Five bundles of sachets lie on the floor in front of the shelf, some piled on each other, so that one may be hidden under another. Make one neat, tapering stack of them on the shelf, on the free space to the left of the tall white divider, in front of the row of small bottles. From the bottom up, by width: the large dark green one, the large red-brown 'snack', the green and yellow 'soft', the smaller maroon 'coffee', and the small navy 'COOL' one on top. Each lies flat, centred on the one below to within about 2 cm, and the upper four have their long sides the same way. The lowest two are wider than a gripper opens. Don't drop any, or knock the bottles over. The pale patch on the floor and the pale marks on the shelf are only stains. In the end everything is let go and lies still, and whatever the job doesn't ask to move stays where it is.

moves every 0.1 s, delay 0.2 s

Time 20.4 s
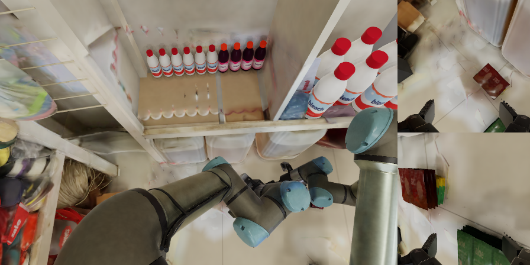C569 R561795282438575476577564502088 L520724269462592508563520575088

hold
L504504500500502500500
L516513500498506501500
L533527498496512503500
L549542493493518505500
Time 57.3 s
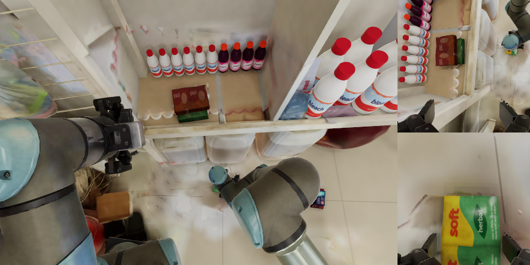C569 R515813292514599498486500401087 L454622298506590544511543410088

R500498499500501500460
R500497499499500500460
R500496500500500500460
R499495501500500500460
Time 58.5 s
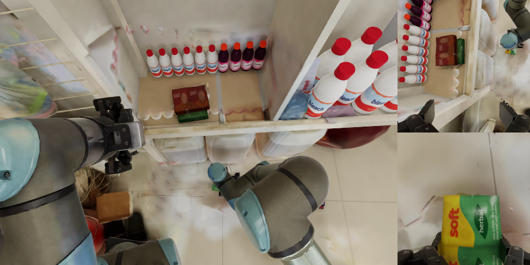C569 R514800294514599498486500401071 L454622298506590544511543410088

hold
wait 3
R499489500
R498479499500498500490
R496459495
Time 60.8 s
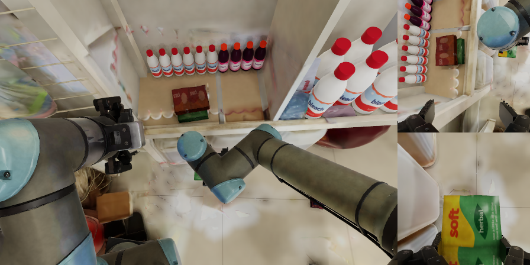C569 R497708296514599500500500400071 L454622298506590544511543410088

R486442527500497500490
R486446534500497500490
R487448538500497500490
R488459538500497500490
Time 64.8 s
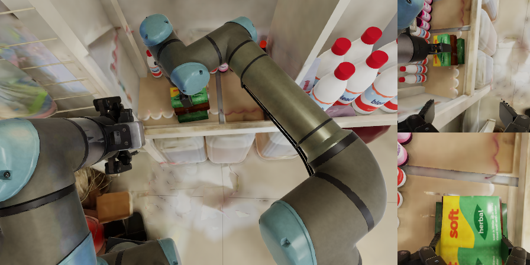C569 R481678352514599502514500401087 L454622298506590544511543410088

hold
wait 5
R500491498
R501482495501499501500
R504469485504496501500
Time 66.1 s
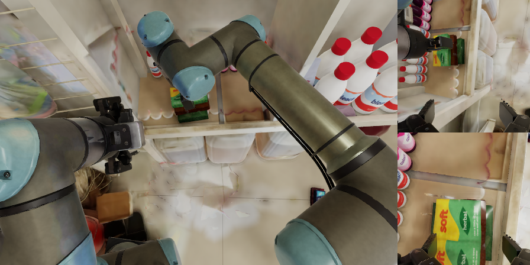C569 R484666344512599510520507402088 L454622298506590544511543410088

R511470461510491504500
R509478469508493503500
R506484477506495502500
R503494490502498501500
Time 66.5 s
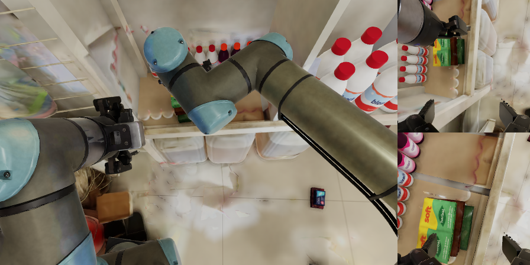C569 R488655330505597523530520407088 L454622298506590544511543410088

R501498495
hold
hold
hold
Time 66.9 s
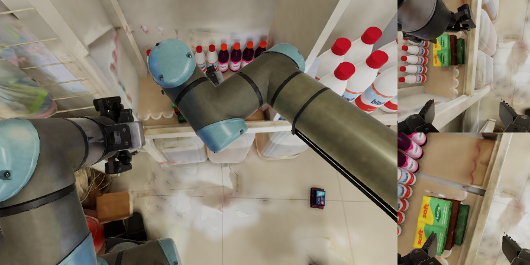C569 R488653328504597524531522408088 L454622298506590544511543410088

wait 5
R501503499500499500500
R506511497500496498500
R514524492499492496500
R523535487499488493500
R531546481498485492500
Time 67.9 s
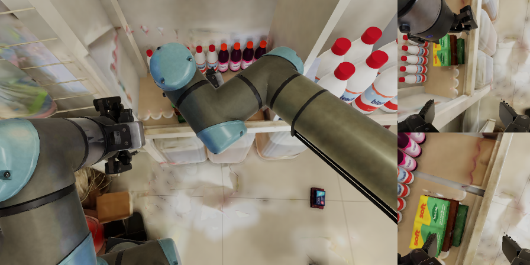C569 R490657327505597524536521409088 L454622298506590544511543410088

R538554474498482490500
R546559467497480490500
R552561459496477488500
R557561453495476488500
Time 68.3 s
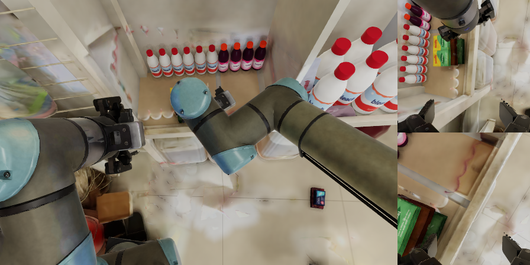C569 R505680316512597523560511421088 L454622298506590544511543410088

R560559447495476488500
R563556443495476488500
R564550440494477489500
R562543439493478489500
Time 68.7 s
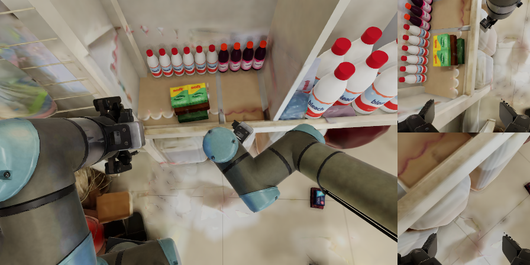C569 R524699299519596521579498439088 L454622298506590544511543410088

R558536442494480490500
R551529447495482491500
R543521455495485493500
R533514465496489495500
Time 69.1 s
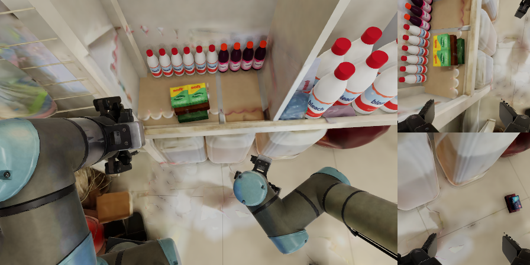C569 R545714277526594520591482463088 L454622298506590544511543410088

R521508478498493497500
R510503491499497499500
R503499499
R500499501
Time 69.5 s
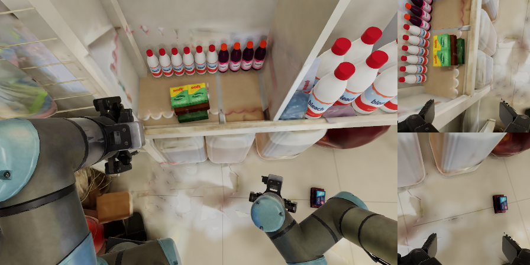C569 R554718268529594519594477474088 L454622298506590544511543410088

hold
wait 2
R502502503
R508511510499500501500
R518525521497501501500
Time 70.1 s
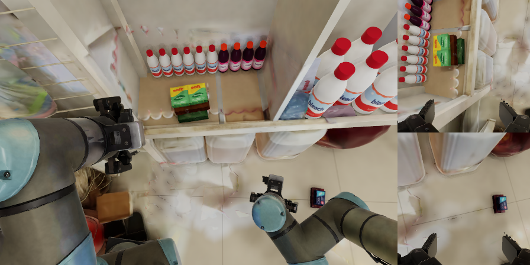C569 R554717268529594519594477474088 L454622298506590544511543410088

R530540530494501502500
R541552537493501503500
R553561539493500505500
R564568537493500506500
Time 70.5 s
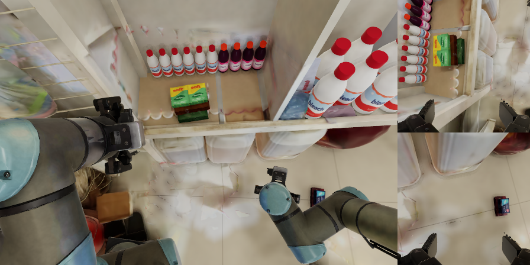C569 R565733280526596512594478475088 L454622298506590544511543410088

R573572530494500507500
R578575521495500508500
R580574509497500509500
R579571498498499509500
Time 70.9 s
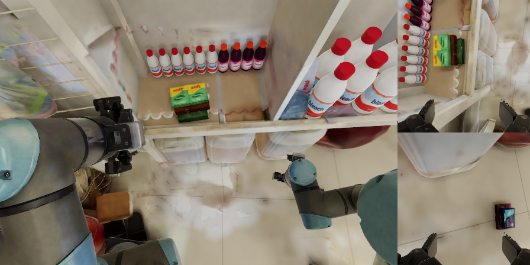C569 R591758290517598506596485476088 L454622298506590544511543410088

R573566487500499508500
R564559479501499507500
R554551474503499506500
R543542473503499504500
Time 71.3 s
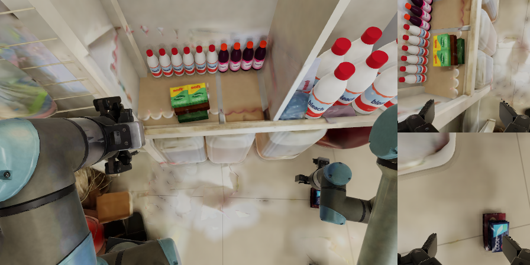C569 R615779287508600506597494477088 L454622298506590544511543410088

R532533475503499503500
R521523480502500502500
R512514487
R505506495
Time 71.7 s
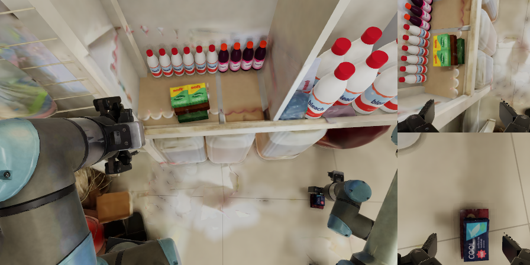C569 R628792278503600509598499478088 L454622298506590544511543410088

R502502499
hold
hold
hold
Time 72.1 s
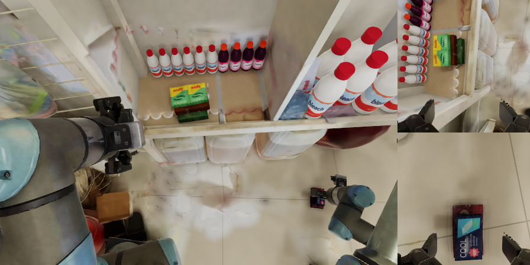C569 R629794277503599510597500478088 L454622298506590544511543410088

R500506500
R500512500501499500500
R500517499
R500512499
R500512500
R500513500
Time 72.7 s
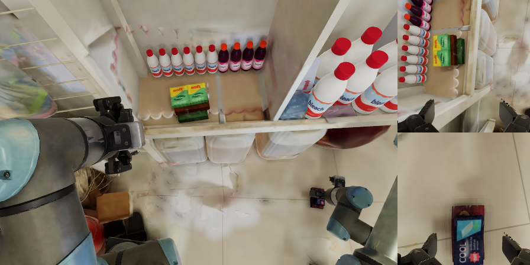C569 R629798277502599511598500479088 L454622298506590544511543410088

R499517500
R499514499
R499514500
R499514499
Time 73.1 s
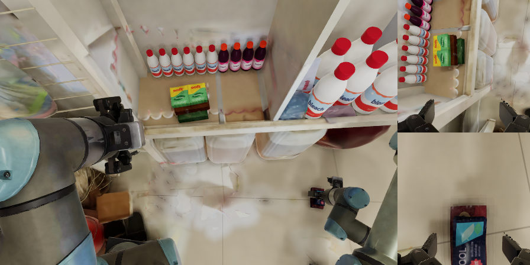C569 R629804277502599511598500478088 L454622298506590544511543410088

R500517500
R500514499499499500500
R500513500
R499512499
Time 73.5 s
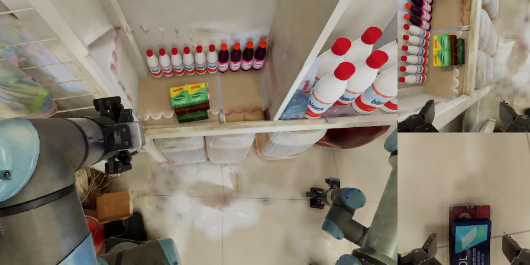C569 R629809277502599510598500479088 L454622298506590544511543410088

R499512499
R499509499
R500504499500500500460
R500501499500500500460
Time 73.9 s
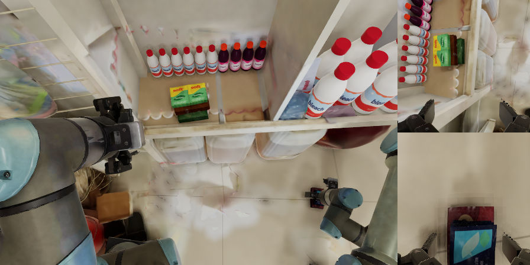C569 R629813277502599510598500479087 L454622298506590544511543410088

R499498499500500500460
R499497499500500500460
R499496499500500500460
R500496501500500500460
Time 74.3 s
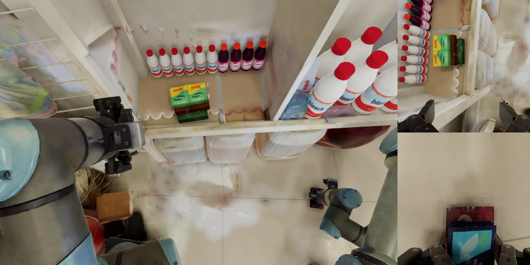C569 R629812277502599510598500479055 L454622298506590544511543410088

R500492501500500500460
R500489501500500500460
R497480501
R495473503
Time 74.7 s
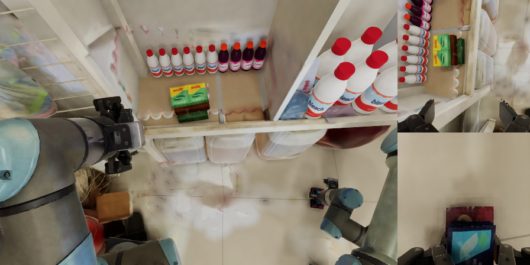C569 R629809277502599510598500479055 L454622298506590544511543410088

R491467505
R490467506
R493479504
R497491502
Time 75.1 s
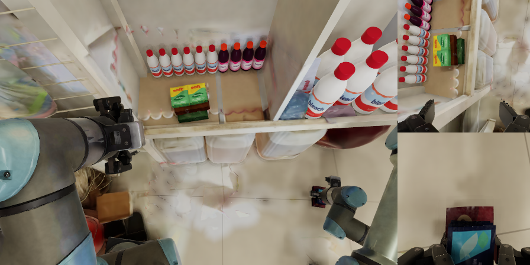C569 R626799279502599510598500479055 L454622298506590544511543410088

hold
hold
R498493499500502500490
R496485499500504500490
R486473500500508500490
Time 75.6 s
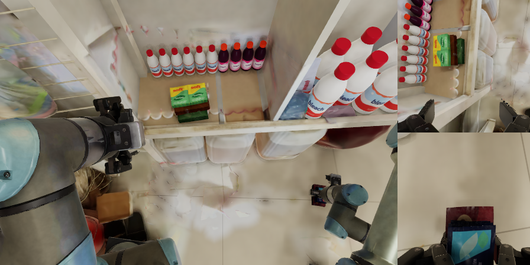C569 R626797279502599510598500479055 L454622298506590544511543410088

R478466502500509500490
R465458504500510500490
R460455505500510500490
R454453508500510500490
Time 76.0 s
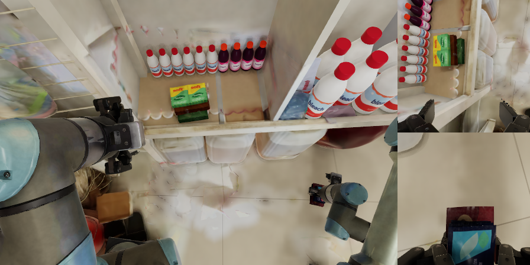C569 R619786279503600509595500468054 L454622298506590544511543410088

R454454509500510500490
R453455511501509499490
R453455511501509499490
R453455513500509500490
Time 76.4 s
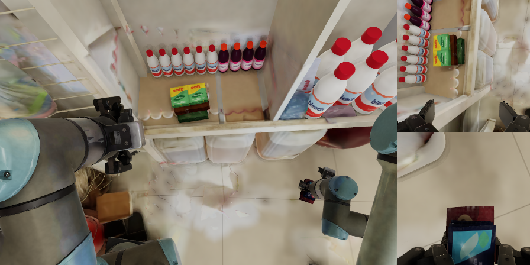C569 R600768283505599509589500455054 L454622298506590544511543410088

R453455514500509500490
R454455515500508500490
R454455515501508500490
R455453515501508500490
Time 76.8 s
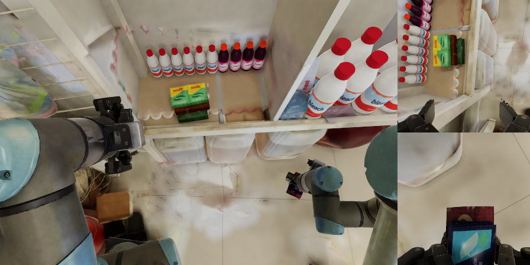C569 R583752287506600508584500446054 L454622298506590544511543410088

R454454515501508500490
R455453515500508500490
R455453515500508500490
R456452514500508500490
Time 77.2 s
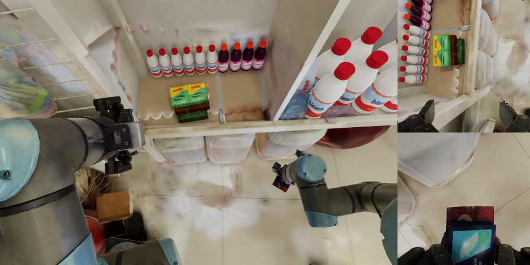C569 R566735292506599508578500437054 L454622298506590544511543410088

R455453513500508500490
R455452513500508500490
R455452513501508500490
R455452512501508500490
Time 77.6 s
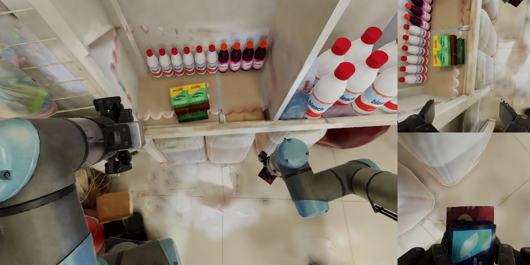C569 R552720296507600507572499431054 L454622298506590544511543410088

R455453512501508500490
R455453512500508500490
R455453513500508500490
R454453514500508500490
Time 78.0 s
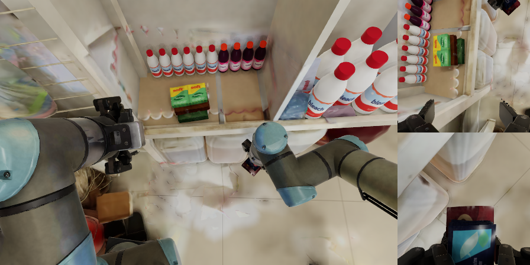C569 R534701301508599506564500423054 L454622298506590544511543410088

R454454514501508500490
R454457516500509500490
R455459518500509500490
R460466519500508500490
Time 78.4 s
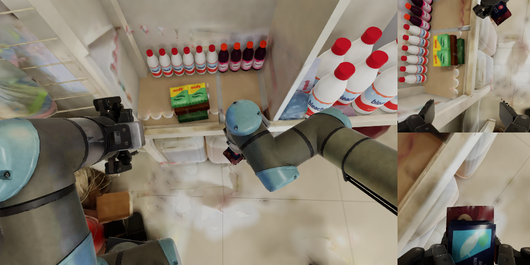C569 R517685307509599506555500416054 L454622298506590544511543410088

R465472517500507500490
R476482514500505500490
R481487512500504500490
R487492509
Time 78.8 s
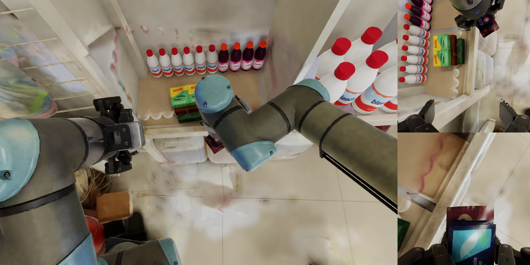C569 R506675313509599505548500412054 L454622298506590544511543410088

R487492509500503500490
R489493509
R488493509500503500490
R488493509500503500490
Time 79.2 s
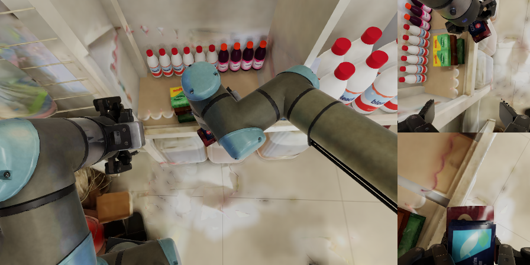C569 R501672317509599505545500411054 L454622298506590544511543410088

R489494508500503500490
R490495509500503500490
R490496510
R489495511500503500490
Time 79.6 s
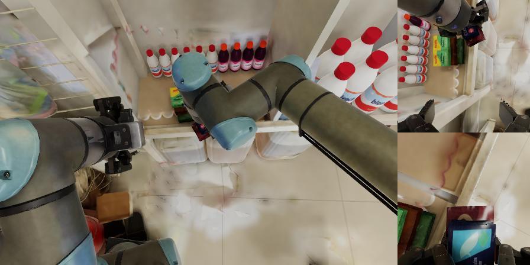C569 R498669320509599505541500409054 L454622298506590544511543410088

R489495511
R489495511499503500490
R490496510499502500490
R491497510500503500490
